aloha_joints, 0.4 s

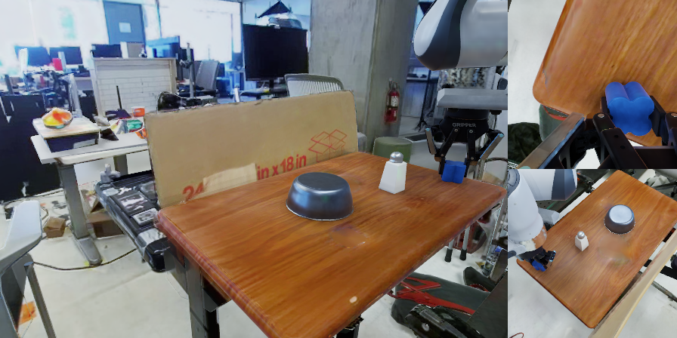R joints -3 33 -24 -119 22 148 18, 505 -286 22, 0 -1 -100, 88 47 0, 40. Camera 265 417 245, 76 -56 -34, -59 -81 0
[-0.050, 0.578, -0.419, -2.073, 0.388, 2.588, 0.319, 0.46]

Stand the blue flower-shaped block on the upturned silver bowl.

[-0.048, 0.570, -0.419, -2.084, 0.388, 2.591, 0.320, 0.00]
